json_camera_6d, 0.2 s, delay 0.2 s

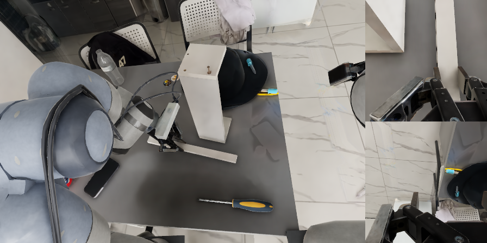R 397 -98 538, 18 8 98, -98 11 17, 88. L -4 97 929, 65 53 55, -32 84 -44, 29. Camera 868, -21 -51 -83
{"right": {"position": [0.397, -0.098, 0.538], "rotation": [0.098, 0.991, -0.094, -0.978, 0.114, 0.174], "gripper": 0.088}, "left": {"position": [-0.004, 0.097, 0.929], "rotation": [0.692, -0.110, -0.713, -0.319, 0.840, -0.439], "gripper": 0.029}}

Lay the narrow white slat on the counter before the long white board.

{"right": {"position": [0.396, -0.098, 0.538], "rotation": [0.098, 0.991, -0.094, -0.978, 0.113, 0.174], "gripper": 0.088}, "left": {"position": [0.000, 0.094, 0.932], "rotation": [0.690, -0.102, -0.716, -0.326, 0.840, -0.433], "gripper": 0.000}}
